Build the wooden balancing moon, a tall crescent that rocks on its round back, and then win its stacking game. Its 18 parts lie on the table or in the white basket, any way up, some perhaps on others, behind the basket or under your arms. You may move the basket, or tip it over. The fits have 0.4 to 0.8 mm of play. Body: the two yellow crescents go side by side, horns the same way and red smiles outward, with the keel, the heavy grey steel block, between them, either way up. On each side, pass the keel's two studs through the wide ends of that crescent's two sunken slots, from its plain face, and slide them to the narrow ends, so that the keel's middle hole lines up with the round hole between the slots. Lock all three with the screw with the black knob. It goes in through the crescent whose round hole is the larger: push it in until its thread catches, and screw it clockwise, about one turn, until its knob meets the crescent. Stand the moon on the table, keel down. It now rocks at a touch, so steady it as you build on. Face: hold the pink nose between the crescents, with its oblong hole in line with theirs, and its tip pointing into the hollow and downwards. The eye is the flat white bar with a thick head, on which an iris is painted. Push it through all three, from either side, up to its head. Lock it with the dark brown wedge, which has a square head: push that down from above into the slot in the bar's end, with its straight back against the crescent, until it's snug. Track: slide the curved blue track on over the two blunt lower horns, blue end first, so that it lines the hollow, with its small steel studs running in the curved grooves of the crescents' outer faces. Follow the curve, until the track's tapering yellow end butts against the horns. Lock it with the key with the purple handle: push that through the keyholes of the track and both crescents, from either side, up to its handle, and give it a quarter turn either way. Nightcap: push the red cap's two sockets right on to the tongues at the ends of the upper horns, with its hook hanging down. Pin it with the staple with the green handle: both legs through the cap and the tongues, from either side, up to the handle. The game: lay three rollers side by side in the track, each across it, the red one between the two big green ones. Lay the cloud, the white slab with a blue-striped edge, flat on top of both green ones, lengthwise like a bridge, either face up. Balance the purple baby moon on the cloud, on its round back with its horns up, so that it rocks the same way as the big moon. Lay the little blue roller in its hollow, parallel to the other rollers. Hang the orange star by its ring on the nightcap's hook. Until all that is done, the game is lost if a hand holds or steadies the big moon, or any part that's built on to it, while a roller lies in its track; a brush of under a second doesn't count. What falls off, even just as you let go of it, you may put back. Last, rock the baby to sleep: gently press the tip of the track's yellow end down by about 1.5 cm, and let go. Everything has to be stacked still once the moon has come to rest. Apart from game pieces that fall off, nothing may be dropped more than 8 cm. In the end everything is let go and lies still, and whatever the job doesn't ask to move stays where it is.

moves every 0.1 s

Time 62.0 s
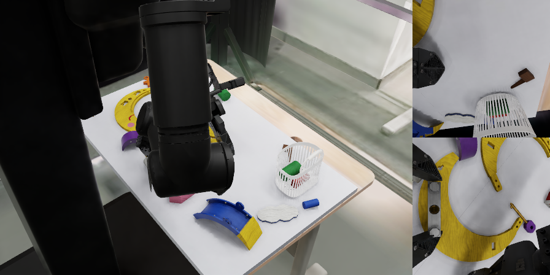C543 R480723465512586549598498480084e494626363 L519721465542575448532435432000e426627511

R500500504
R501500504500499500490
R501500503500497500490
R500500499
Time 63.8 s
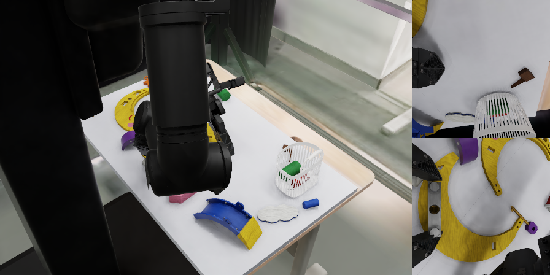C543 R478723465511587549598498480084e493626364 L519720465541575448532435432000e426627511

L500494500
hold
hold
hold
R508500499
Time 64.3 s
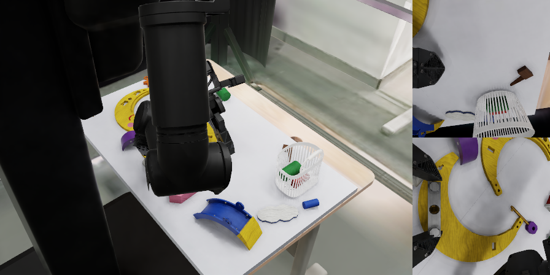C543 R478723465511587549598499480084e493626364 L519719465542575448532434432000e425627512

R516500497
R523500496
R523500496
R520500496
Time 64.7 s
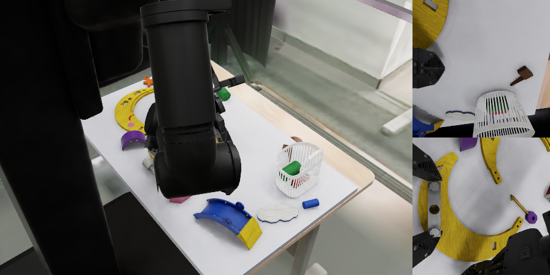C543 R485723464511587549598499480084e497625362 L519719465542575448532434432000e425627512

R517500496
R514500497
R509500499
R507500499
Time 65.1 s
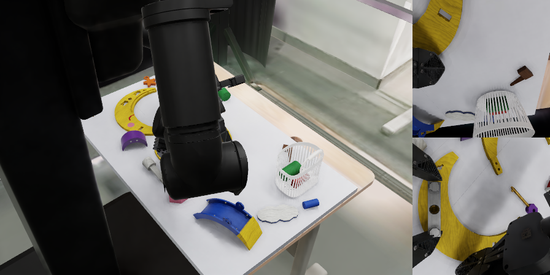C543 R490723463511587549598498480084e499624361 L519719465542575448532435432000e425627512

R507500499
R509500498
R510499498
R510499498
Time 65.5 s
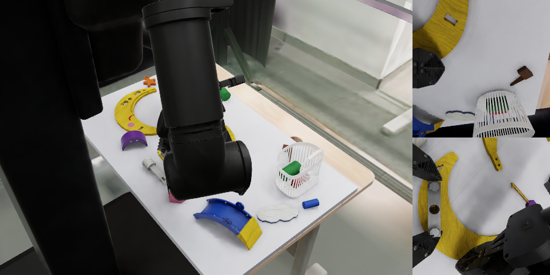C543 R492723462511587549598498480084e501624361 L519719465542575448532435432000e425627512

R507500499
R504500499
hold
hold
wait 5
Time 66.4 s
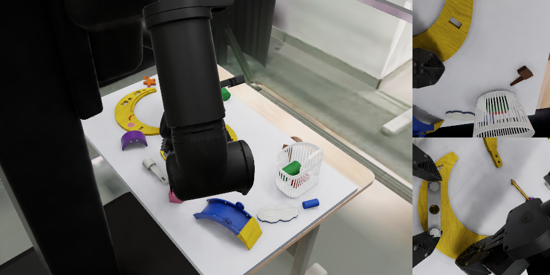C543 R494723462511587549598498480084e502624361 L519719465542575448532435432000e425627512

L500503500
L500505500
L500506501
L502505500
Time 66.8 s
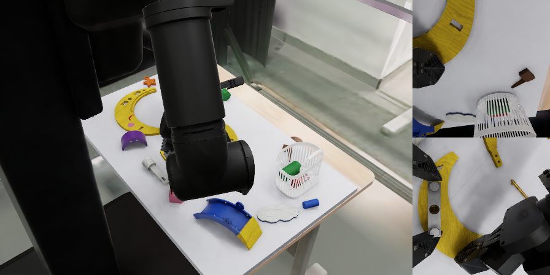C543 R494723462511587549598498480084e502624361 L519721465542574447532434432000e426627511

L502503500
L500503501
L500503501
L500503501
L499503501
L499503501
L499503501
L499503501
L499503501
L499503501
L499503501
L499503501
L499503501
R500501500 L499503501
L499503501
L499503501
L499503501
L499503501
L499503501
L499503501
L499503501
L499503501
L499503501
L499503501
L499503501
L499503501
L499503501
L499503501
R500501500 L499503501
L499503501
L499503501
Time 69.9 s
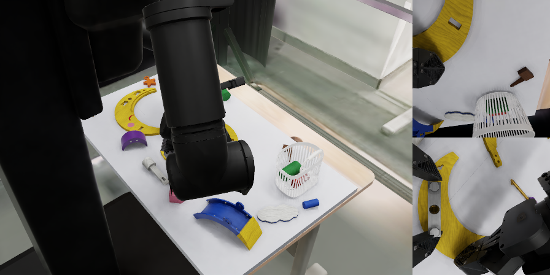C543 R494723462511586549598498480084e502624361 L519721465542574447532434432000e426627511

L499503501
L499503501
L499503501
L499503501
L499503501
L499503501
L499503501
L499503501
L498503501
L498503501
L499503501
L499503501
R497501500 L498503502
R494501501 L498503502
R494501500 L499503501
R495501500 L498503501
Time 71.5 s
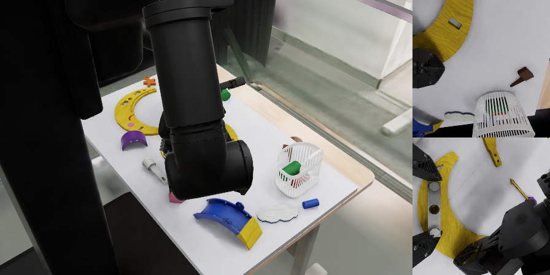C543 R494723462512586549598497480084e501624361 L520721465542574447532434432000e426627511

R495501499 L498503501
R495501499 L498503501
R495501499 L498503501
R495501499 L498503501
R495501499 L498503501
R495501499 L498503501
R495501499 L498503501
R495501499 L498503501
R495501499 L498503501
R495501499 L498503501
R495501499 L498503501
R497501500 L498503501
R500500500 L498503501
L498503501
L498503501
L498503501
L498503501
L498503501
L498503501
L498503501
L498503501
L498503501
L498503501
L498503501
L498503501
L498503501
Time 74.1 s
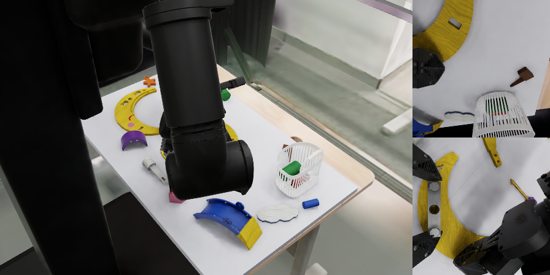C543 R494723463512586549598498480084e501624361 L520721465542574447532434432000e426627511

R499500500500499500514 L498503501
R499500500500499500510 L498503501
R499500500500500501508 L498503501
R498501498 L498503501
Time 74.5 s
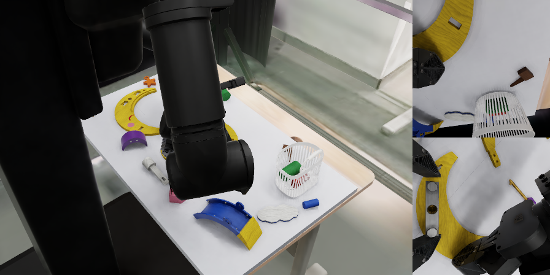C543 R494723463512586549598498480093e501624361 L520721465542574447532434432000e426627511

R499501498 L498503501
R499501498 L498503501
R499501497 L498503501
R499501497 L498503501
R499501497 L498503501
R499501497 L498503501
R499501497 L498503501
R499502497 L498503501
R499501498 L498503501
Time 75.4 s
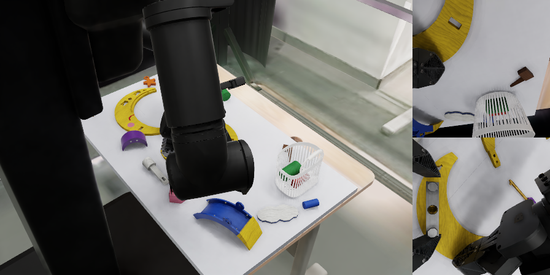C543 R494723463511586549598498480093e501624361 L520721465542574447532434432000e426627511

L498503501
L498503501
L498503501
L498503501
L498503501
L498503501
L498503501
R498500500 L498503501
R495500501 L498503501
R493500502 L498503501
R491500503 L498503501
R494501501 L498503501
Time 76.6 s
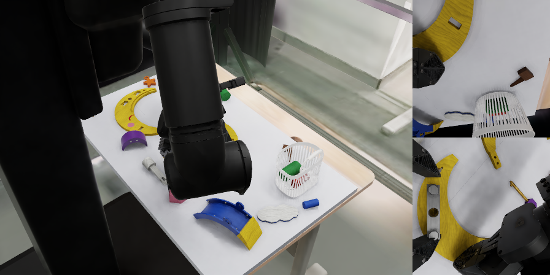C543 R493723463512586549598498480094e501624361 L520721465542574447532434432000e426627511

R495500501 L498503501
R495500501 L498503501
R495500501 L498503501
R495500501 L498503501
R496500501 L498503501
R496500501 L498503501
R497500501 L498503501
R497500500 L498503501
R497500500 L498503501
R497500500 L498503501
R497500500 L498503501
R497500500 L498503501
L498503501
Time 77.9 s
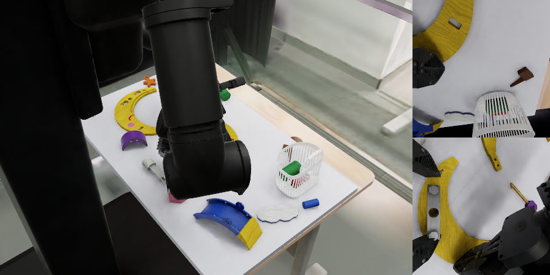C543 R492723463512586549598498480094e500624361 L520721465542574447532434432000e426627511

L498503501
L498503501
L498503501
R498500501 L498503501
R496500502 L498503501
R495500501 L498503501
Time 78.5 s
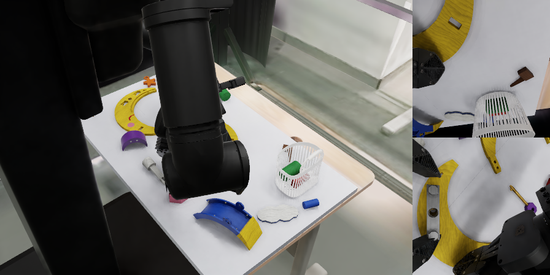C543 R490723463511586549598499480094e500625362 L520721465542574447532434432000e426627511

R496500501 L498503501
R498500500 L498503501
L498503501
L498503501
L498503501
L498503501
L498503501
L498503501
L498503501
L498503501
L498503501
L498503501
L498503501
L498503501
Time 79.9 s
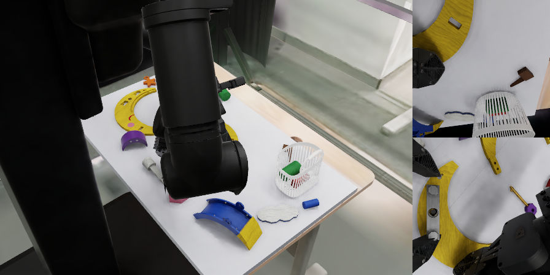C543 R490723463512586549598498480094e499625362 L520721465542574447532434432000e426627511

R501495498500500500508 L499495501
R502489495500500500508 L499487501
R505484493500500499506 L501485500
R509484493 L502488499
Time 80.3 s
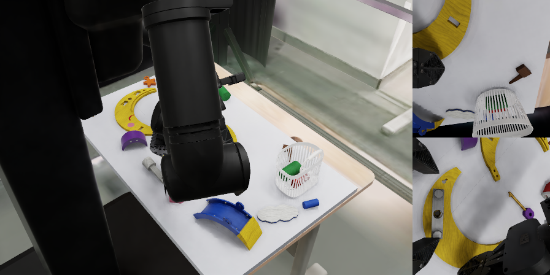C543 R487718462509587549598500481102e500623359 L519717465541575448532435431000e425627512

R510485494 L501492499
R510488495 L501494500
R510491496 L501495500
R510493496 L500496499
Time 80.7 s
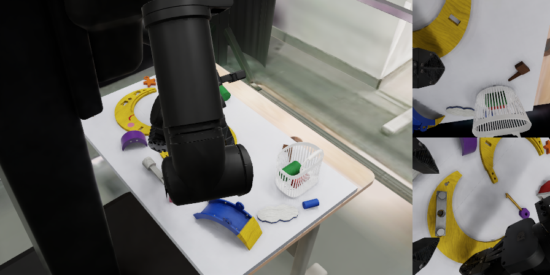C543 R487713460509586549598500481102e500622357 L519715465541575448532435431000e424627513

R511494496 L500496499
R510494496 L500496499
R511494497 L501496500
R510495497 L501496500
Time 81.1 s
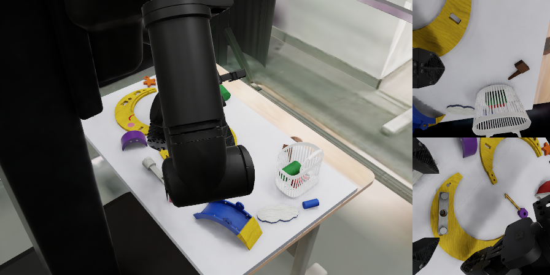C543 R486711459509587549598500481102e501621355 L519714465541575448532435431000e423627513

R511497498 L501497500
R511499499 L501498499
R511501499
R511501499
R511501499
R511501499
R511501499
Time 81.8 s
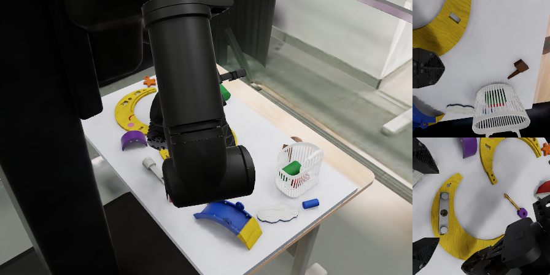C543 R487710459510587549598500481102e501620355 L519713465541575448532435431000e423627513

R511501500
R508500500
R505500501
R505500501
R505500501
R505499501
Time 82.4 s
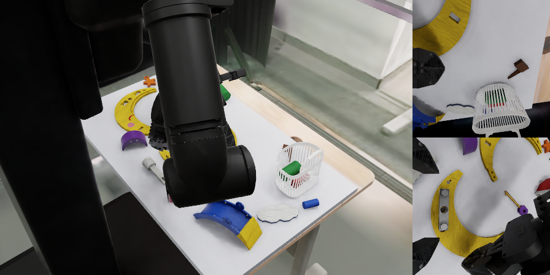C543 R488710459511587549598499481102e501620355 L519713465541575448532435431000e423627513

R505500501
R503500500
R503500500
R502500500
R502500500
R502500500
R502500500
R502500500
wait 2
R501500496498504501500 L490495511503499499517
R500500492497509503500 L481490522507499499517
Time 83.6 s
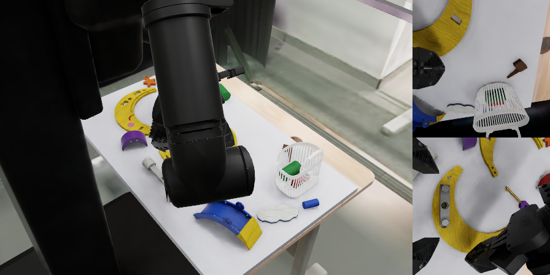C543 R490710457513587547597498476102e500620354 L517712467542576450532436430007e420626514

R496499492496510505500 L475491528510498499514
R495500491496510505500 L477489526509498498524
R497499492497511504500 L475489525509499499520
R496500490496511504500 L475489527510499499514
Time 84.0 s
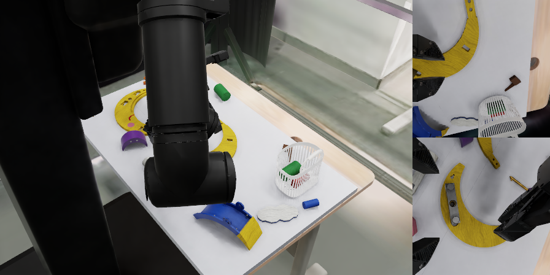C543 R489710454514590541593502464102e494621354 L509708477544581461532445423030e408623518

R495500491496511505500 L476488526509498499522
R496500491496510505500 L475489527510498499519
R496500491496510504500 L476489527510498499514e470486505
R497499491496511504500 L475489526509499499523e471485504
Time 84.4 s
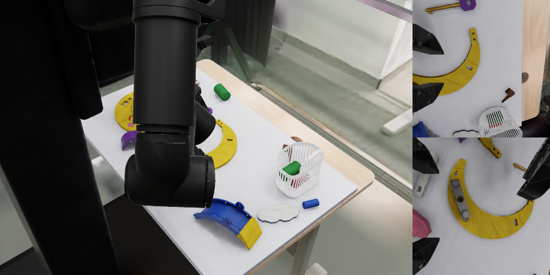C543 R488710449515594532586504448102e486621354 L498702489547584475533456417053e394617522

R495499491496511505500 L475489526509499499519
R496500491496510505500 L475490528510498499514
R496500491497510504505 L475489526510498499522
R497500491497511504505 L475489526510499499519
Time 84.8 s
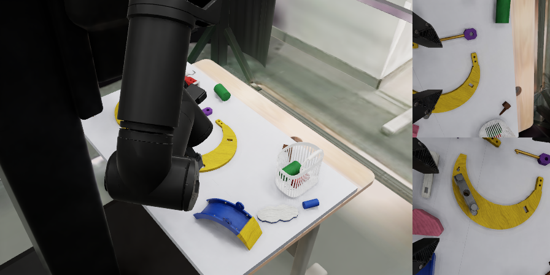C543 R488710446514596526578505438102e480620354 L490698499549586486535466413073e385610525

R495500491496511505500 L475489526510499499514
R497500491496511504500 L475489526510498500523
R497500490496511504500 L474489525510498500519
R496500490496511505500 L475489526510499499514
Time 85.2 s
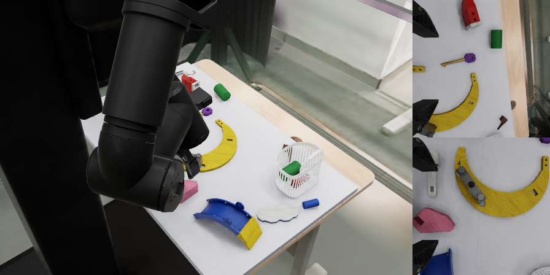C543 R487710441512598517565505424107e473620355 L479692511551586501537479409102e376597530

R496500491496510505500 L474490526509499499508
R496501491496510504500 L474490526509499499500
R496501491496510504500e497499500 L474490525509499500500
R497500494498507503500e505500497 L483494514506499501500e494481505
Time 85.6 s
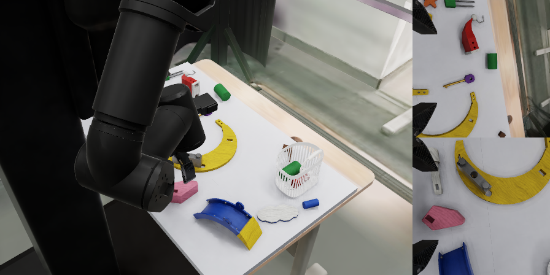C543 R486711438508599510554504416107e469619356 L470688521552585513538490408107e371584535

R499500495498505502500 L486495512505500500500e496484504
R497500495498505503500 L486493514506499499500
R497500496498506503500 L484494515506500500500
R498500496498505502500e504500498 L487496510504500500500
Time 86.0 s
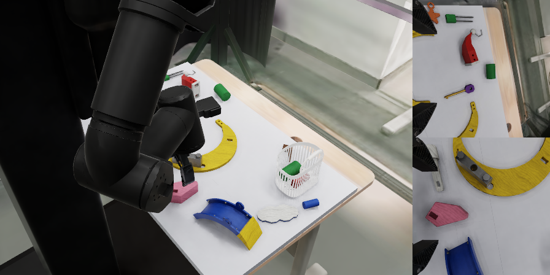C543 R485711435506600506547503412107e469619356 L465686526553583519539496408107e371577537

R497500498499504502500e508500497 L490496510504500500500
R499500498499502501500 L492497508503500500500
R498500499499502501500 L493498506
L495499503
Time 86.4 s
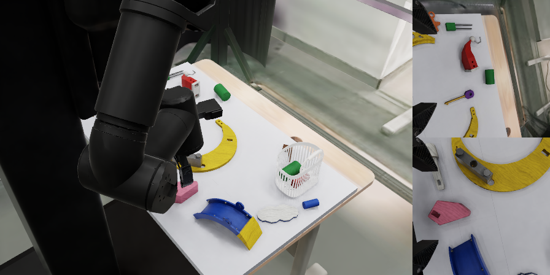C543 R485711434505600504544502410107e470619356 L463684529553582522540499408107e372572540

R498500497499504502500e503500498 L497500502
R497500494498507503500e502499498 L498501501
R498500493497508503500
R497500494497508503500
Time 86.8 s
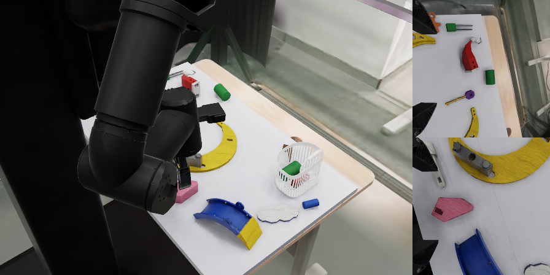C543 R485711432502600501535500406107e470619356 L462684529553582522539499408107e373572540

R498500497499505502500
R498500499e503499498
Re504500498
R498499501
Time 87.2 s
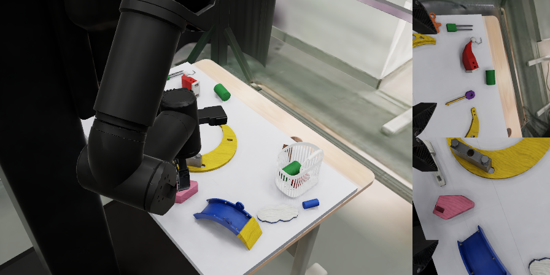C543 R485711431501600500532500405107e470619355 L462684529553582522540499408107e373572540

R498499501
R498500501
R498500501
R498500501
R498499501
R498499501
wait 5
R500507500500499500478
R500514500500499500478
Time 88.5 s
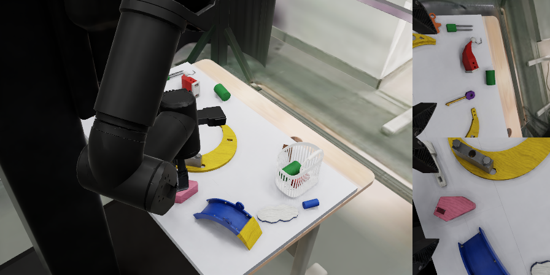C543 R484712431500600501533500405098e470619356 L462684529553582522539499408107e373572540

R501518500499500500466
R501518500499500500476
R501516502500500500487e511504502
R501513501e513504501
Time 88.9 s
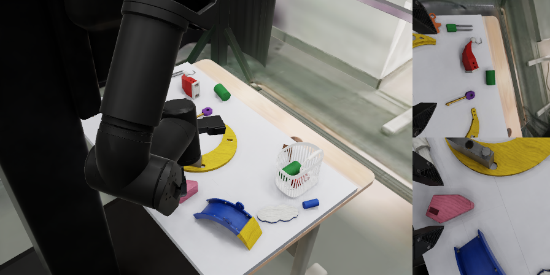C543 R484719431500600500532500405070e473621357 L462684529553582522539499408107e373572540

R502511500
R501506501
R502505501
R502506501
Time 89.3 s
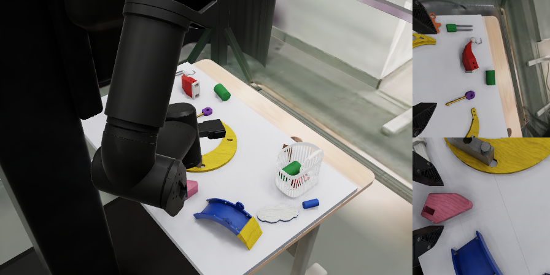C543 R484722431500600500533500406069e475622358 L462684529553582522539499408107e373572540

R501508501
R501508502e509502501
R501506502e511502500
R502503500
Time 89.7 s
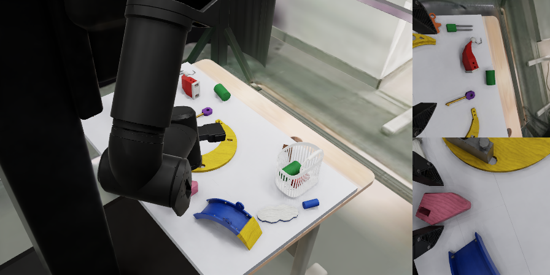C543 R484724431500600500533500405069e477622358 L462684529553582522539499408107e373572540

hold
hold
hold
R501501501500500500460
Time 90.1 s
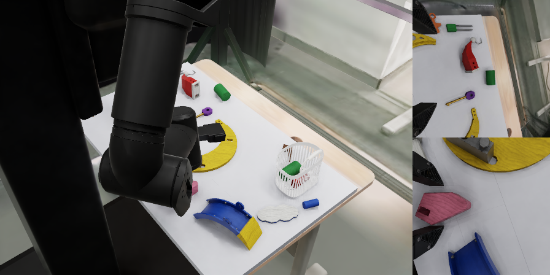C543 R484725431500600500533500406065e477622358 L462684529553582522539499408107e373572540

R501501501500500500460
R500500501500500500460
R500500501500500500460
R500500501500500500460
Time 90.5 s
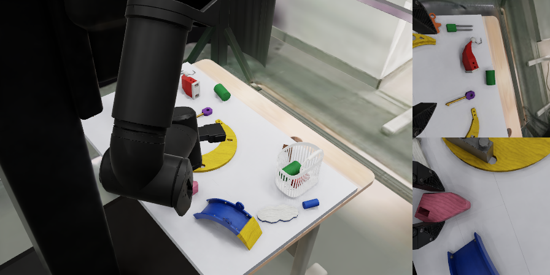C543 R484725431500600499533500406051e478622358 L462684529553582522539499408107e373572540

R500500501501500500460
hold
hold
hold
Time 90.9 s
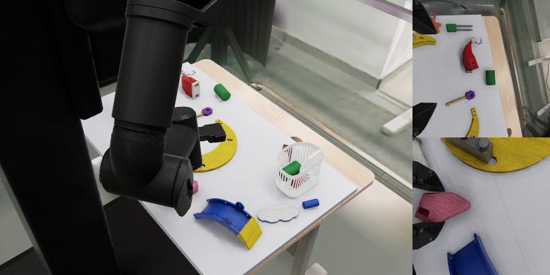C543 R484725432500600500533500406051e478622358 L462684529553582522539499408107e373572540

hold
R501487500500499499490
R501474501500497500490
R502475506500491500490
R508483509500486499490
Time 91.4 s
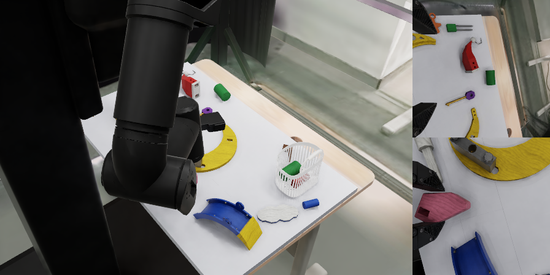C543 R484717432500600500541500409051e480622357 L462684529553582522539499408107e373572540

R510487513500483500490
R511489515500482500490
R512490516501481499490
R511491515501481499490
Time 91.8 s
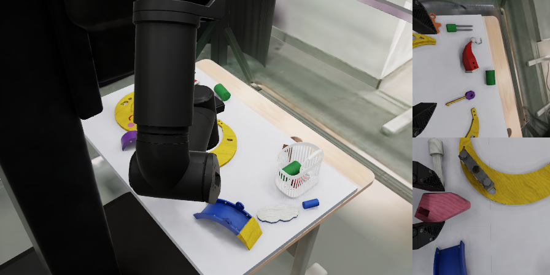C543 R487713437499600500561500421051e488625360 L462684529553582522539499408107e373572540

R511491514500481499490
R512490515500480499490
R512490515501480499490
R512491515501481499490
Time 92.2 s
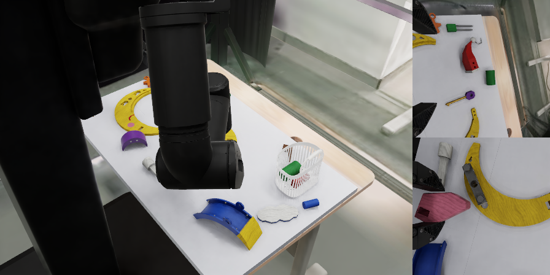C543 R490709442500600500583500444051e498627368 L462684529553582522539499408107e373572540

R511491514500481499490
R512490515500481499490
R511490517501481499490
R511491517501481499490e536496524
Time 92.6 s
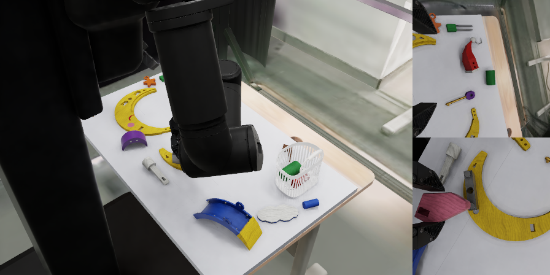C543 R493705447500600499595500469051e508628377 L462684529553582522539499408107e373572540

R510491516501481500490e540493525
R514492514500480498490
R513494514500480498490
R510495516501480499490e530490529
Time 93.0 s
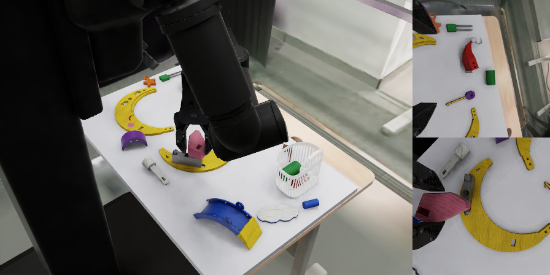C543 R497703452499600499600501497051e520626387 L462684529553582522539499408107e373572540

R510495516501481500490e532487529
R515496515500480498490
R514497515500480498490
R510498516501480499490
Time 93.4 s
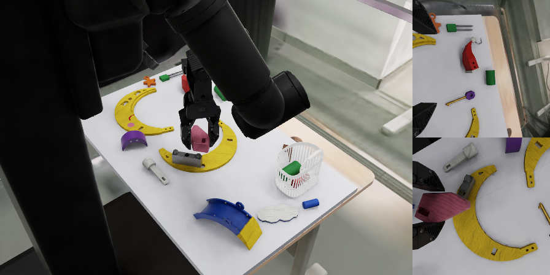C543 R499702457499600499597501525051e530620399 L462684529553582522539499408107e373572540

R513498516501480498490
R514499515501480498490
R513500516501480498490
R511500515501480499490
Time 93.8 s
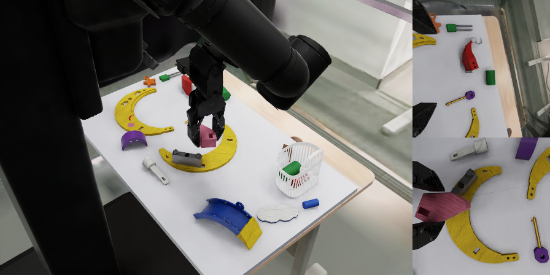C543 R503703461499600499588501547051e539612408 L462684529553582522539499408107e373572540

R510501515501480499490e526460534
R512503515501479498490e523457536
R517505514501479497490
R515506513500479497490
